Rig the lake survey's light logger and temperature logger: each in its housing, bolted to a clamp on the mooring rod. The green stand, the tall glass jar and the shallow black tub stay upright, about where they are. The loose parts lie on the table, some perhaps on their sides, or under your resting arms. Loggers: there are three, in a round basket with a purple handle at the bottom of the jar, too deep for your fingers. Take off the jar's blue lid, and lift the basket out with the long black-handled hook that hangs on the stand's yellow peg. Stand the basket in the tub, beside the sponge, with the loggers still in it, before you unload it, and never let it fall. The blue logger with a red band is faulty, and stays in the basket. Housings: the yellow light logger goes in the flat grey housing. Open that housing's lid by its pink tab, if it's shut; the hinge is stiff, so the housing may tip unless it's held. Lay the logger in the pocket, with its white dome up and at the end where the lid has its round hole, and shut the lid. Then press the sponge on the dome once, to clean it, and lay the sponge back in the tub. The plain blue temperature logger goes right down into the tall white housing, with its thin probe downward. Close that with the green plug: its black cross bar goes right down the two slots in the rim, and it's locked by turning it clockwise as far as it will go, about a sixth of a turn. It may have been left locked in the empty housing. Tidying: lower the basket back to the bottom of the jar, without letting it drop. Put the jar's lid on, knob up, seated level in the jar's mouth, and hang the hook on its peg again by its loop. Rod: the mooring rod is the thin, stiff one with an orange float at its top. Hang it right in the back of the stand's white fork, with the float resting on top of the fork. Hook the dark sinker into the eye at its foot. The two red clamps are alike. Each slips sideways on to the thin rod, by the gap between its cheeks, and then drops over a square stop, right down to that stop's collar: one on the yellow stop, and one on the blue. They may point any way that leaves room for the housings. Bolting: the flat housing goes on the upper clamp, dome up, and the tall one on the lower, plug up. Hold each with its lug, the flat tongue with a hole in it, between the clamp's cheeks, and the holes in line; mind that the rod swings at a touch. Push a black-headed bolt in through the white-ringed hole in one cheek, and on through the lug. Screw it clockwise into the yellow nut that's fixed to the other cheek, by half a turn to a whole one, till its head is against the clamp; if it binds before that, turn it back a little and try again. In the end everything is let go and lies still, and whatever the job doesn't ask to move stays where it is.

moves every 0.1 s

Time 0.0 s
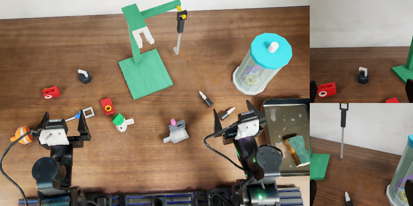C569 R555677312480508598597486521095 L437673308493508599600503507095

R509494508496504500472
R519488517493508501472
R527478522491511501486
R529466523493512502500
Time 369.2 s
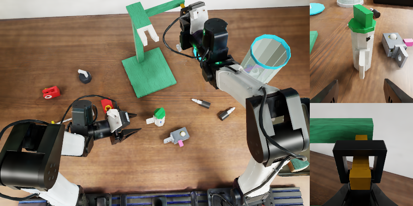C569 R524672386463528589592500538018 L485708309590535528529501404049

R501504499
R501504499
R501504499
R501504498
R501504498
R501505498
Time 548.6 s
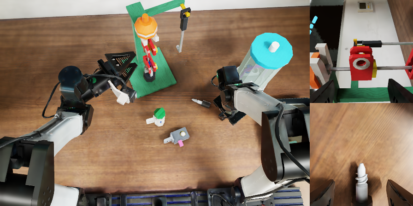C569 R567723322522596515557500418056 L486663343580500560499600501058

hold
hold
hold
R500500500500500500460
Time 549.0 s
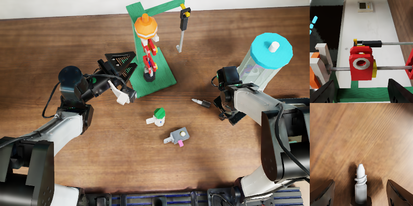C569 R567723322522596515557500418046 L486663343580500560499600501058

R500500500500500500460
R500500500500500500466
R500500500500500500484
R500500500500500501490
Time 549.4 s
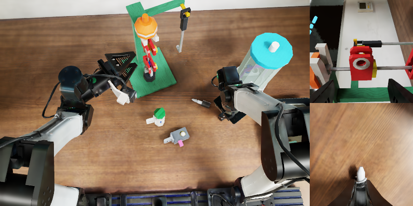C569 R567723322522596515557500418012 L486663343580500560499600501058

R500500500500500501490
R500500500500500501490
hold
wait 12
R498492506503500501490 L503502495495499497507
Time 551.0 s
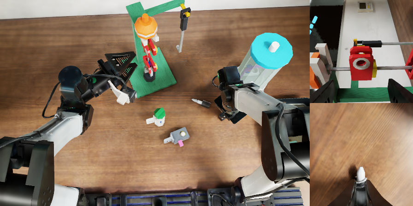C569 R568723322522596515557500418012 L486663343580501560499600501060

R497485512505500501490 L506503490491498495507
R497474515507500501490 L508504483485496492500
R496463518509500501490 L508503479481495489500
R497452520510500501490 L508502476479494487500
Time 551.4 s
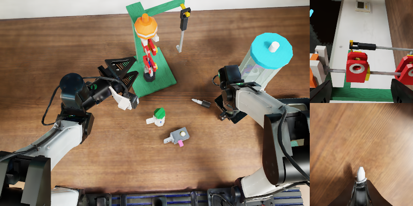C569 R567720322521597515557501418012 L487664337578504562505599487064

R498449520510500500490 L506502475478493486500
R487451513508499502490 L504503476478493486500
R476455509507497505490 L503502477479493486500
R472460508507497506490 L502502482483494488500
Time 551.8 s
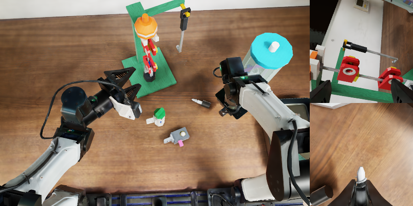C569 R564709322518597517559503420012 L487664328574508566518593468064

R466461507507498509490 L502502481483494488500
R464461504507499510490 L502504479482494488500
R467464505507500510490 L502503481484495490500
R464464506507501511490 L502502481484494489500
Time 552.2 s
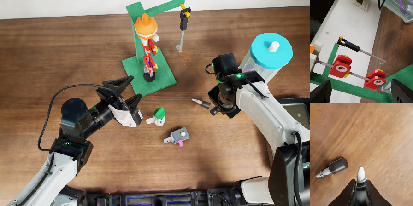C569 R555702321509598518562508422012 L487664321572512569528585456064

R460465504505501512490 L503504480483494489500
R463468504505501511490 L503504482485495490500
R462466506506501512490 L503503484485495489500
R460465506506501513490 L504505483484496489500
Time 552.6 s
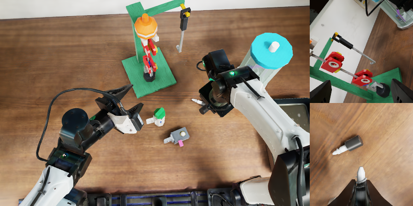C569 R544696320499599517562514422012 L488664314570516570538575445064

R459465506506501514490 L506506483484496489500
R457464505505501514490 L509506484483496489500
R456463503504501514490 L511508484482497489500
R459464504503501513490 L510508487483497490500
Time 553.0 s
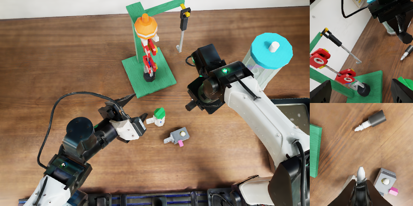C569 R532689321487597519560523424012 L490665308570521568545561435064

R461466503502501513490 L517509489482497489500
R462468503501501512490 L524512491479497488500
R472477502501501509490 L529515496479497489500
R482485502500502506490 L528514502481496490500
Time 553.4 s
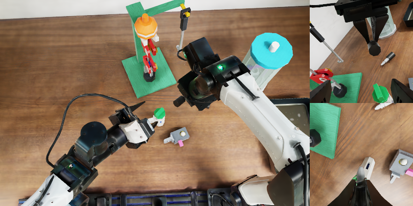C569 R523682321477595519558530424012 L498669304572527564550544425064

R491490502500502503490 L525508506485496491500
R493490503 L521501506490496492500
R493490503 L518495509494497494500
R494490503 L516493510498498496500
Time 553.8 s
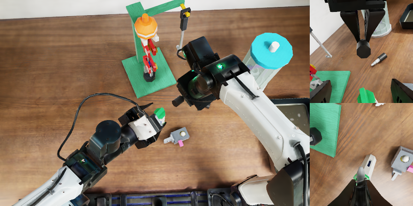C569 R522681321475595519557530423012 L503673305571531563554533423064

R495492503 L515492510499499497500
R497496501 L515493509
R499498501 L514493508
L515493508
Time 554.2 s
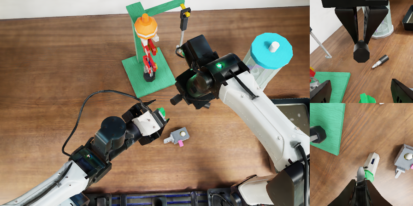C569 R521680322475595520556531423012 L505674308570531564555532423064

L515493507
L513492506
L511492504
L509491503
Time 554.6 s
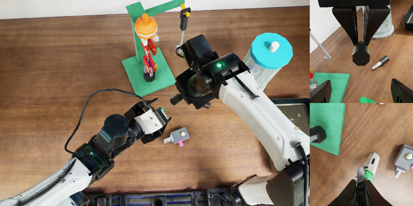C569 R521680322475595520556531423012 L506675309570532564555532423064

L509491502
L509491502
L509491502
L507493502
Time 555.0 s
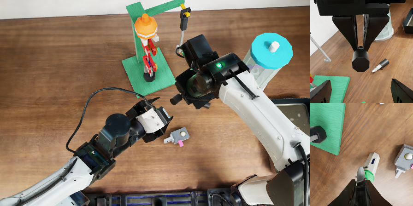C569 R521680322475595520556531423012 L508673309571530563555531423064

L504497501
L502499501
hold
hold
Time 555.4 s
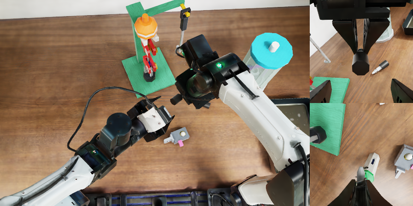C569 R521680322475595520556531423012 L508672310571530563555531423064

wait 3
L507500506500499501500
L513500511499498503500
L513500512499498503500
L508504510498498503500
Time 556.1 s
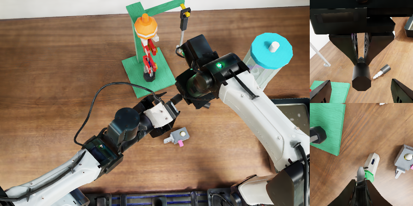C569 R521680322475595520556531423012 L513671313570531564556532423065

L505510508497499503500
L504513506497499503500
L503510503498500503500
L503505503
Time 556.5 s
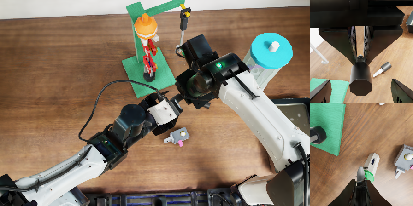C569 R521680322475595520556531423012 L514674315569535564555531423065

L504501505500500500500
L505501506
L506502506501500500500
L504501504
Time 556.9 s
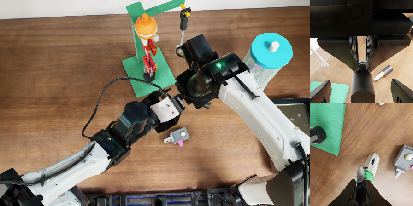C569 R521680322475595520556531423012 L516674316569534564555532423065

L502502502
hold
hold
hold
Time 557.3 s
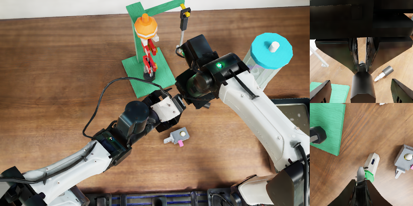C569 R521680322475595520556531423012 L516675317569534564556532423065

L500501500500500500460
L500501500500500500460
L500501500500500500460
L500501500500500500474
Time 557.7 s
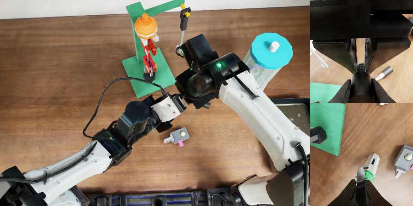C569 R521680322475595520556531423012 L517674317570533564555532423022

L499501500500499500479
L499501500500499500479
L499501500500499500479
L499502500
L499501500
L498502500
L498501500
L498501500
L498501500
hold
L499502500
L499501500
L499502500
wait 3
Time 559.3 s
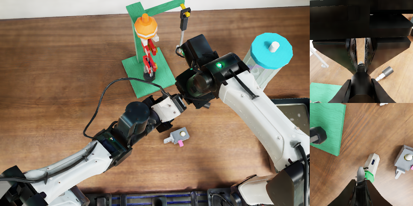C569 R521680322475595520556531423012 L517674317569533564556532423022

R500501499500500500520
R500501499500500500520
R500501499500500500515
L501502498
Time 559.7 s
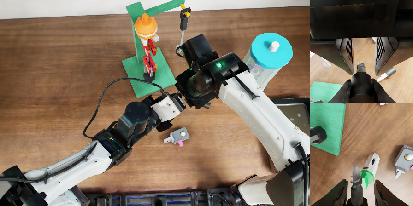C569 R521680322475595520556531423030 L516674317568533566557532425022

L501502497
L501502498
L501501498
L501501498
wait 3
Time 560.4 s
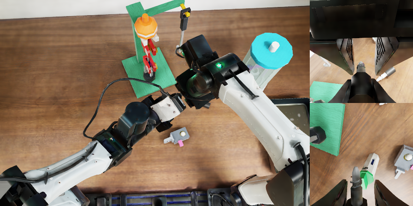C569 R521680322475595520556531423030 L516675317568533565557532424022

hold
hold
hold
hold
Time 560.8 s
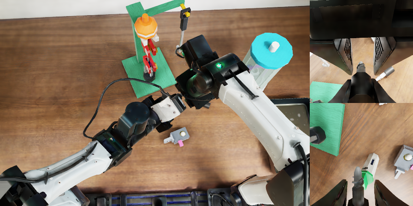C569 R521680322475595520556531423030 L516675317569533565556532424022

hold
R502494501502501501540
R505489502503502502540
R506477503504502502526
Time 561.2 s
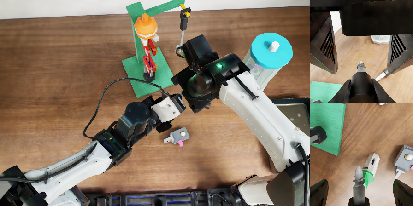C569 R521679321475595521556532423071 L516675317569533565556532424022

R507467503505501503508
R508458502505501503500 L496501498
R509451503507501503500 L492502496499500501490
R507465499504493501500 L487499491500499500490
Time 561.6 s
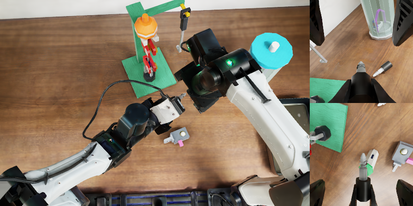C569 R523670320475594522555532423077 L515677315568536564555532423022

R505481497500484499500 L484490488501498498490
R503492497499477499500 L474488488502495497490
R500493500500472500500 L466489490502492497490
R499495502501472502500 L458491495502488498490
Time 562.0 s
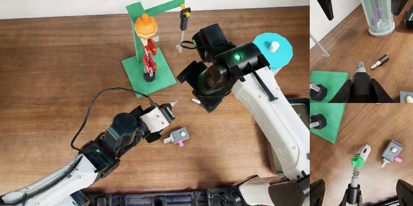C569 R525668317473595514569530434077 L507676309567535565557531424022

R498495502502472503500 L454491501502486499490
R498495503503476503500 L460492504502486499490
R498495503503477503500 L462486509501486499490
R498496504503477504500 L461483512500485500490
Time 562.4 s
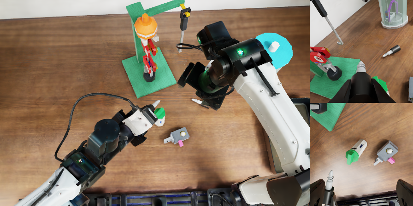C569 R525668316469595509582531451077 L495675309559537572565531431022

R499496505503479504500 L465479514500486499490
R499497505504477505500 L473469513501489498490
R499498505505475505500 L478462511500492498490
R499499505506473506500 L486463509503495496490
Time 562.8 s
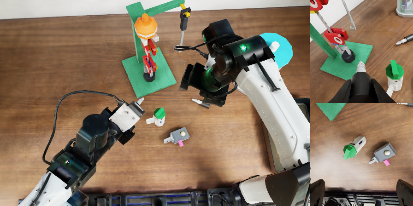C569 R526669316464593504589535470077 L485673311549543576572529437022

R499501504506471507500 L494468508505497495490
R499502504506471508500 L500478505504499496490
R499504504506470509500 L500481505503499497490
R499506503507470510500 L500481505504499497490
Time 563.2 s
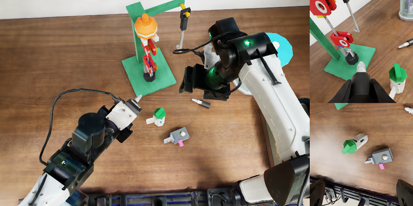C569 R527670317458591499591542496077 L485671311549542576573529438022

R499507503508471510500 L500481505504499497490
R498509501508471511500 L500484505503499498490
R498511502508472511500 L500489503
R497513503509472512500 L500494502
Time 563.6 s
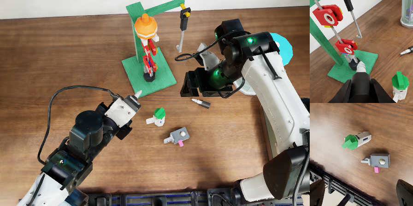C569 R527672317452587495585548523077 L485666313550539578574529439022

R497513503510473512500
R497512503511473513500
R497512503512474514500
R496513503513474514500
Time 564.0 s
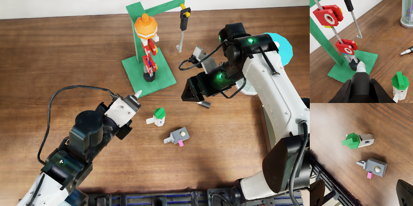C569 R527676318445583491571552547077 L485666313549539578574529439022

R496513502513475514500
R495513502513475515500
R495513502513476515500
R495513503514477516500
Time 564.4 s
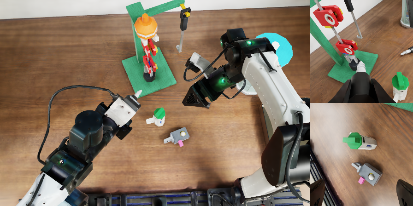C569 R527681318439578488552551568077 L485666313549539578574529439022

R494512502515478516500
R494512502516478516500
R493512501516478516500
R493513502516479516500
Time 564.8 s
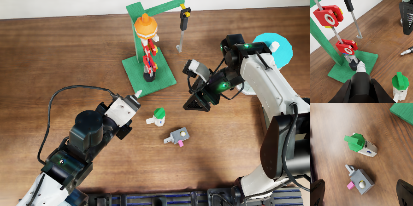C569 R525686319432572485529544585077 L485666313549539578574529439022

R493514501516480517500
R492514501516481517500
R491513500517481517500
R490513500517481517500
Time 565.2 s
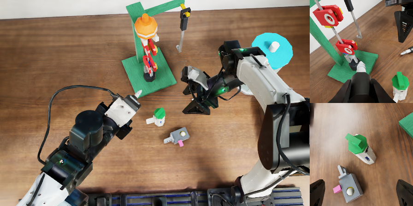C569 R523691319427566483507532594077 L485666313549539578574529439022

R489513499517481518500
R487514499517482518500
R487514499518482518500
R487513498517484517500
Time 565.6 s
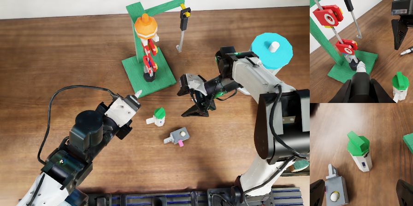C569 R520696319422559480487515598077 L485666313549539578574529439022

R486512497516484517500
R485510495510489513500
R485508496506493510500
R487505496502497507500
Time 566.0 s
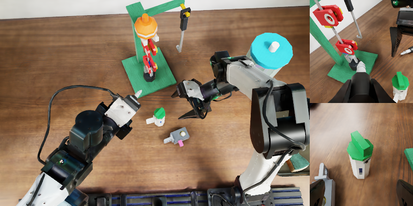C569 R516700319419555479475500597077 L485666313549539578574529439022

R489504497499499506500
R490505496497500505500
R490505496496500504500
R490505496495501503500
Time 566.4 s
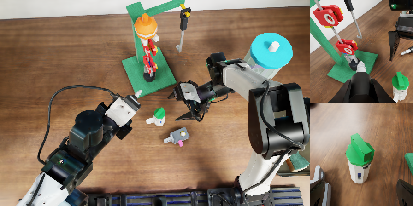C569 R514702318419554479473497596077 L485666313549539578574529439022

R492504497495501503500
R495503497495501503500
R497501498495501503500
R497501498495501503500
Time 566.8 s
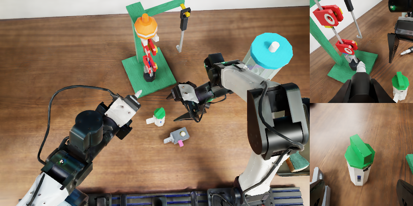C569 R513702318419554479473497596077 L485666313549539578574529439022

R497501498495501503500
R497501498496501503500
R497501498497501503500
R498500499498501502500
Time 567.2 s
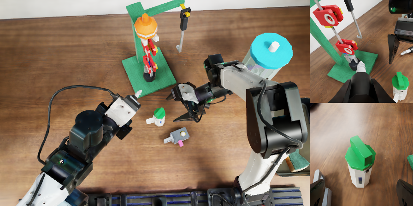C569 R512702317418552478474500597077 L485666313549539578574529439022

hold
hold
hold
hold
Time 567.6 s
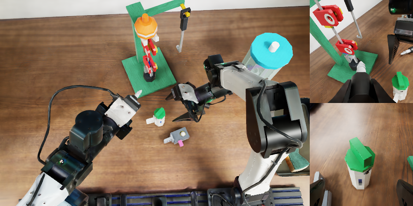C569 R512702317417551478475500597077 L485666313549539578574529439022

R494508493497500499500
R490514488494499499500
R489516485492500498500
R488513491495501499500
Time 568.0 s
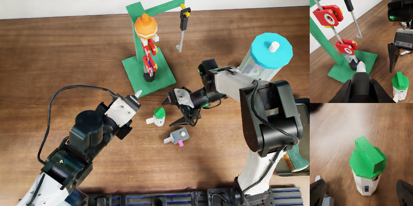C569 R509707314418551475473503596077 L485666313549539578574529439022

R488509497
R489506499498501499500
R491505499499501499500
R493504500
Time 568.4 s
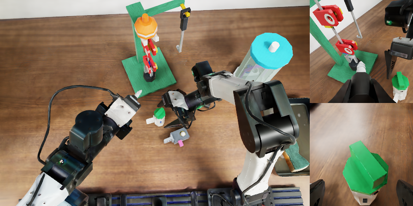C569 R505709314417551476473503596077 L485666313549539578574529439022

R494504500500501500500
R494504502501501500500
R493505501
R495503500500501500500
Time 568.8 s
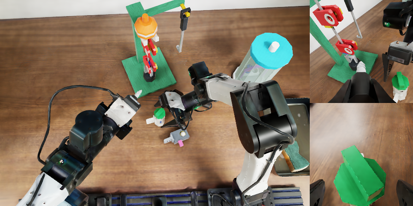C569 R502710315417551477474500596077 L485666313549539578574529439022

R498502499
hold
hold
hold
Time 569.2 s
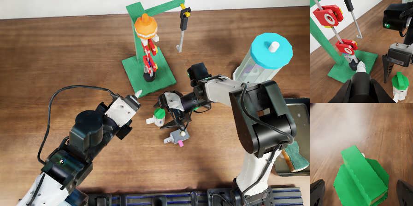C569 R502711314417551477474501597077 L485666313549539578574529439022

hold
R500499501501500500460
R500499501501500500460
R500499501501500500460
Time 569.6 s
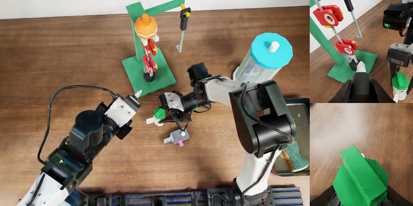C569 R502711314417551477474501597035 L485666313549539578574529439022

R500499501500500500463
R500499501500500500468
R500499501500500500468
R500499501500500500468
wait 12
R499492506503500501490 L499502502498499495490
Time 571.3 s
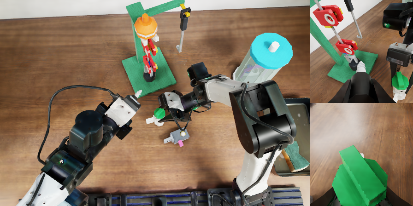C569 R502711315417551478474501597033 L485666313549538578574529439022

R497485509506500501490 L499504504496498491490
R497475510507500502490 L499508506493497485490
R498467508507500502490 L500514504489498481490
R498459506507500502490 L500521503486498478490
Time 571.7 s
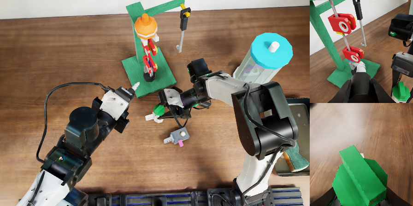C569 R501706317417551479475499597033 L483663317550531581581516444022

R498455505507500502490 L501526502483499477490
R505463490505504498490 L502527501483500477490
R512472477504509493490 L502526500483500476490
R513484474500509492490 L503524497486502482490
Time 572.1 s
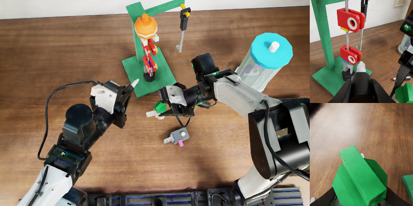C569 R503694314417554485478493597033 L482665321554527580584490447022

R510490483501513491490 L503524497485502482490
R509493492503517491490 L502523499485502480490
R509491495503522490490 L501525501483502478490
R509490499502525491490 L501527500481502477490
